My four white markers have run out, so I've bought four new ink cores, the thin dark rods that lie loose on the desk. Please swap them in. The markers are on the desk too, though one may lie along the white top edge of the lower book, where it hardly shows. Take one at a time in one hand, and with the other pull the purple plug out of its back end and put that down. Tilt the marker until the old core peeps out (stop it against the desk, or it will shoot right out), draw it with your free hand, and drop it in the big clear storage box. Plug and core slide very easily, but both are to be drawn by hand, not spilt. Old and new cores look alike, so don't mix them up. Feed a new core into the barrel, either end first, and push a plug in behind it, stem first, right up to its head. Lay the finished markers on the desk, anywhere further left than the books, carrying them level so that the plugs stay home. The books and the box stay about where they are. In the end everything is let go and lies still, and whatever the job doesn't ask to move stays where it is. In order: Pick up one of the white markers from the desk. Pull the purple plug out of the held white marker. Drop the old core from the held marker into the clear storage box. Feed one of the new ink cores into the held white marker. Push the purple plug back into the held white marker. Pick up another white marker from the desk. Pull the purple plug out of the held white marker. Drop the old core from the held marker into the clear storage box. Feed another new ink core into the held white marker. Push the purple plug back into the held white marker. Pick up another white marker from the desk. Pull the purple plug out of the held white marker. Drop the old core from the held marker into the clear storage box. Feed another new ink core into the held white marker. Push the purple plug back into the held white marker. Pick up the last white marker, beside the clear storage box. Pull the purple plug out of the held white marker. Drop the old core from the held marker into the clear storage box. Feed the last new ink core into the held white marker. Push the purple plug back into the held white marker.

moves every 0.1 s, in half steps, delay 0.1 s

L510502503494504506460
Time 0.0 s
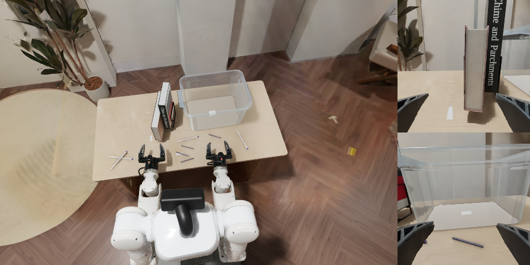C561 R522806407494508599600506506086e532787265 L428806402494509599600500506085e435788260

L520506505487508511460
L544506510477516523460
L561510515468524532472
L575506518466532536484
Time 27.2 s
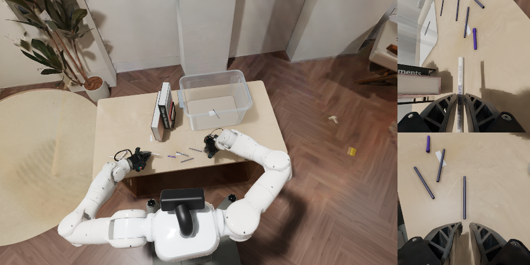C561 R502824401450585516529500596017e578728339 L423818394554558561489576436008e371752282

R492506504
R490508505
R488508503
R490508503
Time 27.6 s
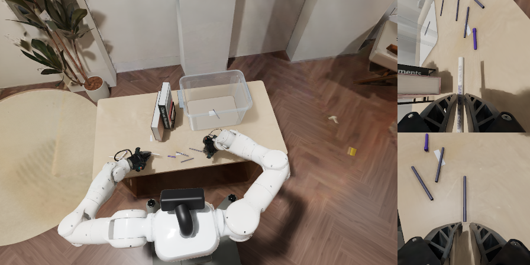C561 R501826401450585515529500596017e576729340 L423818394554558561489576436008e371752282

R490508505
R490506505
R490508503
R490510503
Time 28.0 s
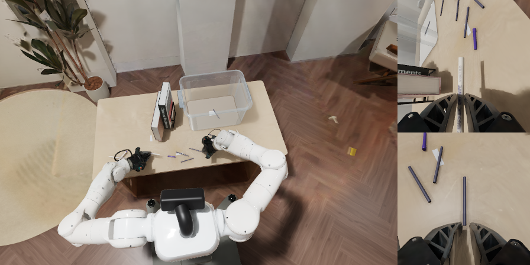C561 R500828402450585515529500596017e574730341 L423818394554558561489576436008e371752282

R492508504
R496510502
R498512502
R498512502
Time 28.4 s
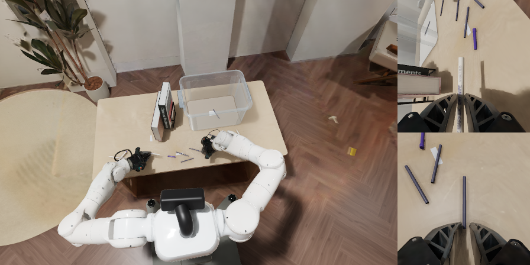C561 R499830402450585515530500596017e573731341 L423818394554558561489576436008e371752282

R498510502
R498510500
R498510500
R500510500
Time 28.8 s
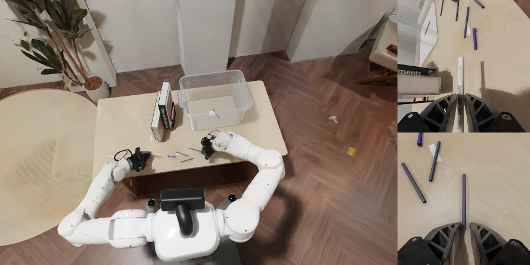C561 R498832402450585516530500595017e572733342 L423818394554558561489576436008e371752282

R500508500
R500510500
R500500500
R500500500
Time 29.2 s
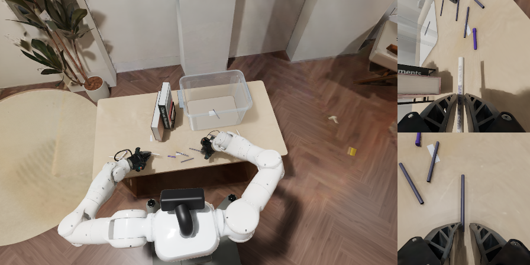C561 R498832403449585516530500596017e572733342 L423818394554558561489576436008e371752282

hold
hold
hold
R500502500500500500483
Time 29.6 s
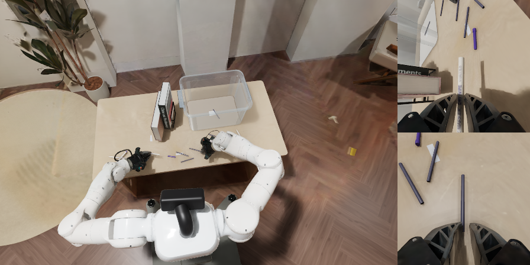C561 R498832403450585516530500596017e572733342 L423818394554558561489576436008e371752282

R500502500500500500483
R502502500500500500495
hold
hold
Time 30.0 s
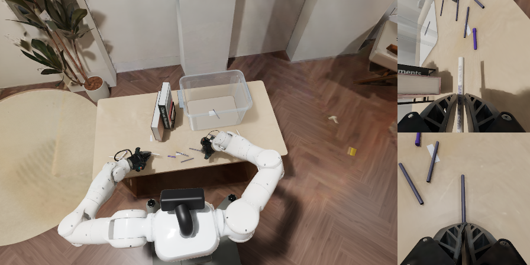C561 R498833403449585516530500596004e572733342 L423818394554558561489576436008e371752282

hold
R500492498
R498484498
R482472493504498508497
R466462490505498514497
R437470477507494522497
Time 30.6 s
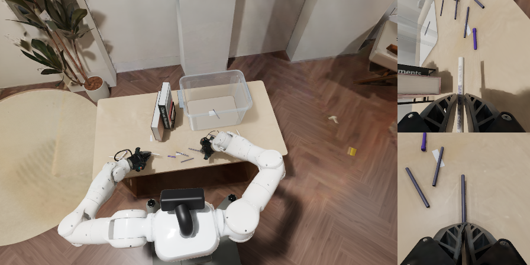C561 R495829401446583516529500596004e573733341 L423818394554558561489576436008e371752282

R414480469508492528497
R402494457506492532497
R396496454508490536497
R398498455506490534497
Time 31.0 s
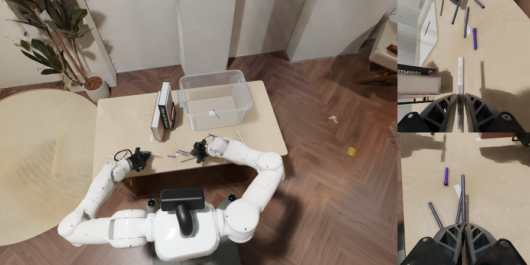C561 R479827395430570518524499597004e572737340 L423818394554558561489576436008e371752282

R402498457504492532497
R415496471505494524497
R431500480503496516497
R454496496501498510497
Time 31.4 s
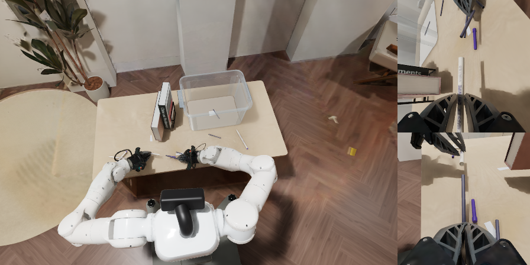C561 R461827387417554515518500598004e567745341 L423818394554558561489576436008e371752282

R474496501
R490494505
R494494504
R498494504
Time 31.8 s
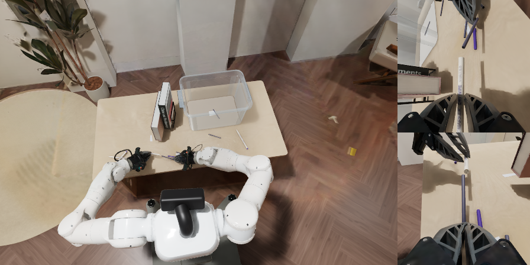C561 R456827387416552515517500598004e564747342 L423818394554558561489576436008e371752282

R498494504
R498494502
R498494502
R498496502
R498496502
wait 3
R496500502
R494500504500504502497
R492502504
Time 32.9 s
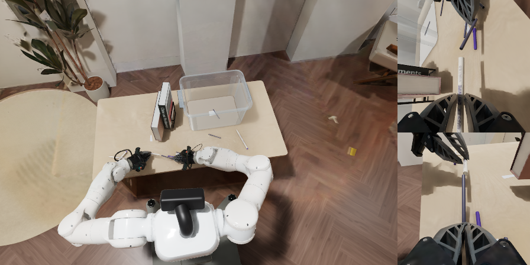C561 R456826388416551516518500598004e564747342 L423818394554558561489576436008e371752282

R492504500
R492502500
R492502502
R492502502
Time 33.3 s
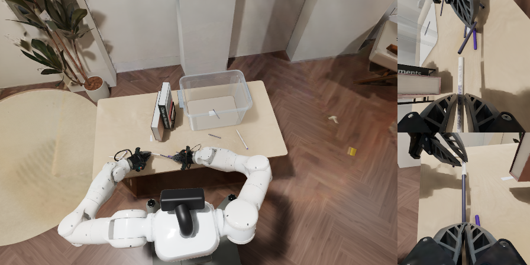C561 R454826388415550516519500598004e563748342 L423818394554558561489576436008e371752282

R492502502
R496504502
R496504500
R496506500
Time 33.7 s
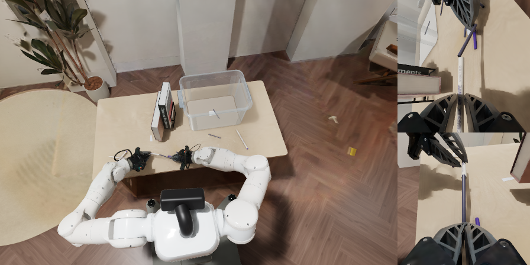C561 R453826388415551516519500598003e562748342 L423818394554559561489576436008e371752282

R496506500
R496504500
R496504500
R496500500498500496497
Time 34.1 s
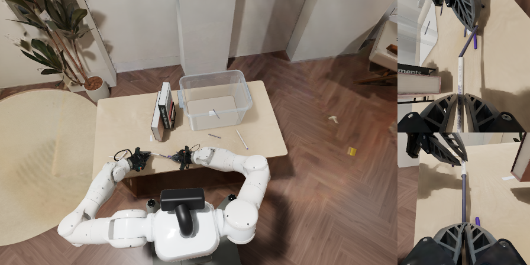C561 R452827388416551517519500598003e561748343 L423818394554559561489576436008e371752282

R498498500498500492497
R500488500499498484497
R502484498497498478497
R502478500495500474497
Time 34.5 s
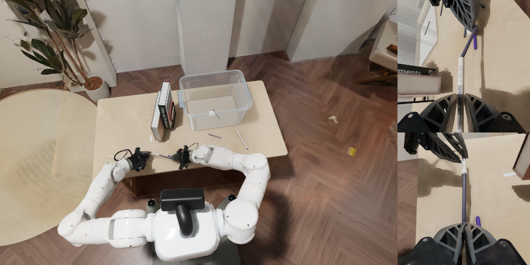C561 R452826388422560515519501598003e560744344 L423818394554559561489576436008e371752282

R502478500495500472497
R498476502497498472497
R496476504497498472497
R494478504497500474497
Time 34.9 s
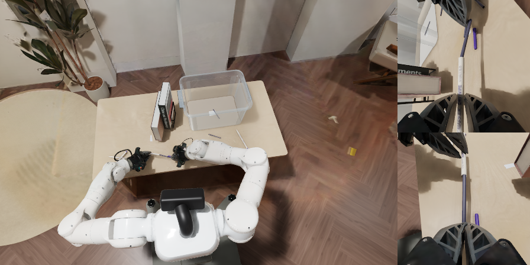C561 R453822388436576512519501598003e557737348 L423818394554558561489576436008e371752282

R492478504497500478497
R492482504499498484497
R492488506501500488497
R496494504
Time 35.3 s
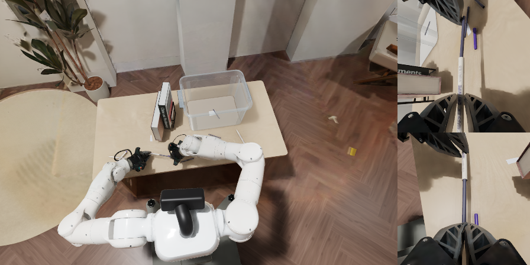C561 R452819388446584510519500598003e553733351 L423818394554558561489576436008e371752282

R498496502
hold
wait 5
R490500505
R480500507
